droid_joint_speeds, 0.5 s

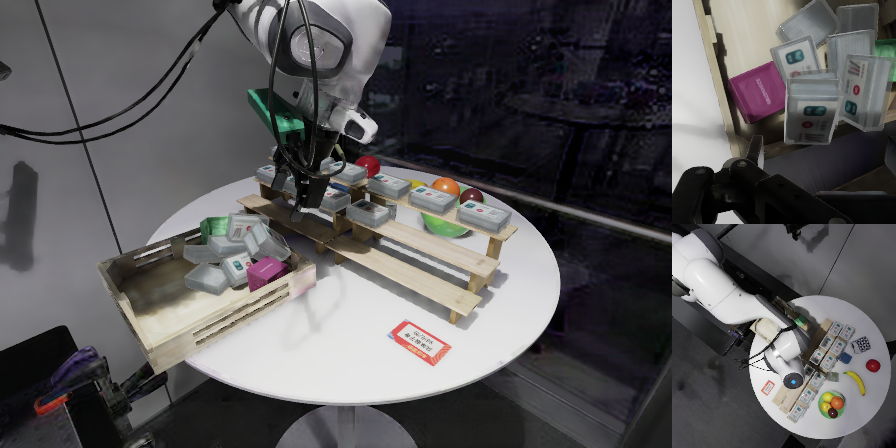R joints 0 18 -7 -107 19 105 0, 544 12 159, -27 32 -91, 28 93 24, 83. Camera 200 -490 453, 60 64 -49, 73 -69 -1

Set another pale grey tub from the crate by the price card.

[0.02, 0.08, 0.05, -0.11, 0.04, 0.19, -0.02, 0.17]
